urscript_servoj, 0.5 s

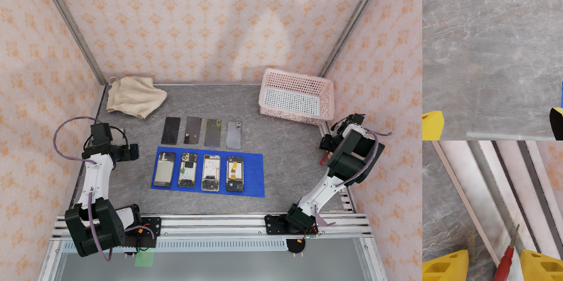R joints -36 111 72 -37 -2 -11, 328 -538 13, 21 -11 -97, -42 -91 1, 43. L joints 20 65 45 -41 6 10, 270 365 110, 49 4 -87, 9 -100 0, 86. Camera -166 27 945, 50 -2 -86, -1 -100 2
servoj([-0.6368, 1.9431, 1.2639, -0.6430, -0.0406, -0.1992]) # right
rq_move(138) # right
servoj([0.3416, 1.1345, 0.7815, -0.7072, 0.1079, 0.1679]) # left
rq_move(21) # left

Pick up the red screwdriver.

servoj([-0.6366, 1.9470, 1.2627, -0.6829, -0.0403, -0.1993]) # right
rq_move(139) # right
rq_move(22) # left
